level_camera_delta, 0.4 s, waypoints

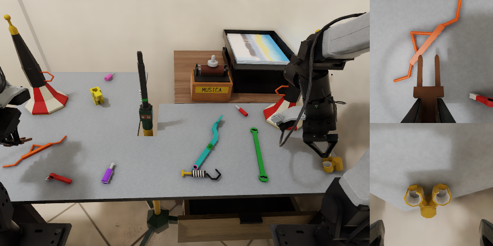R 363 400 394, 43 89 -18, 43 -2 90, 84. L -385 372 354, -5 96 28, 100 7 -7, 13. Camera 465, 2 66 75, 100 -3 0

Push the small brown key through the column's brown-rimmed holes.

R503504495497499499499 L538505536508492509487
